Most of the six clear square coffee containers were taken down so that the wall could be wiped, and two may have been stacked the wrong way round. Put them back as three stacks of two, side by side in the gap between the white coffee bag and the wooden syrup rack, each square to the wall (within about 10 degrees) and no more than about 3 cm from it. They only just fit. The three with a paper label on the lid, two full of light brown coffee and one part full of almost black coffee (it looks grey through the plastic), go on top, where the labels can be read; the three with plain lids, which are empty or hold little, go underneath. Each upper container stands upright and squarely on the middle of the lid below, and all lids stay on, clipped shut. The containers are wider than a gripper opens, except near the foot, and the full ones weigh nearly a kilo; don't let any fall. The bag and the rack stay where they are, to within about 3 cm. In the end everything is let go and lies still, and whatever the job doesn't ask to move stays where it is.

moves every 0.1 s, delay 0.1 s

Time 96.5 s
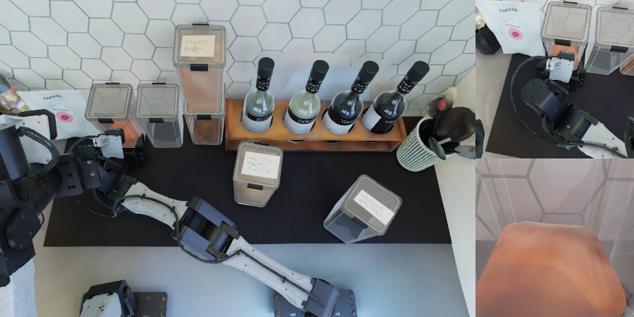C566 R434709359505527596600494497091 L434632304489572569599499517098

R491507501498495504490
R491507501498495504490
R492507501498495503490
R494507501498496502490
R496506500498497501490
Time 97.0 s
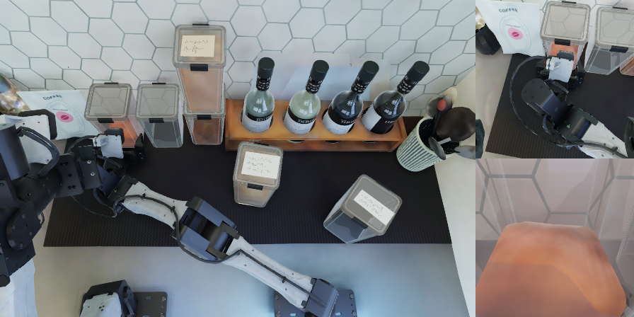C566 R432709359502528596600497499091 L434632304489572569599499517098

R498506500
R499506499
R500505499
R500505499
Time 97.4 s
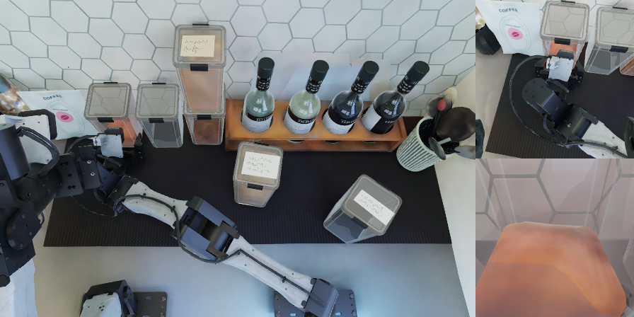C566 R432709360500528596600499501091 L434632304489572569599499517098

R500505498
R501505499
R501505499
R501505499
R500505499
R501505499
R501504499
R501504499
R500502499500500499490
R500500500
R500500500500500500514
R500500500500500500508
R500500500500500500507
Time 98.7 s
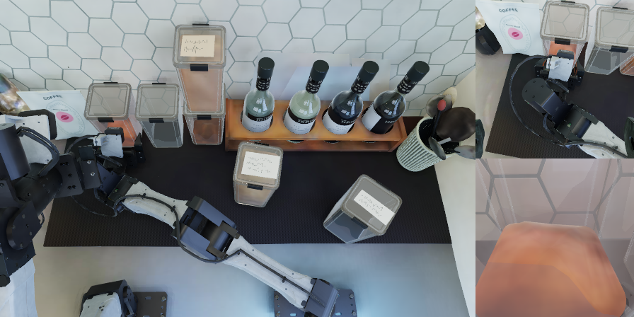C566 R431709360499528596600499501094 L434632304489572569599499517098

hold
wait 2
R500501499
R499502499
R499502496
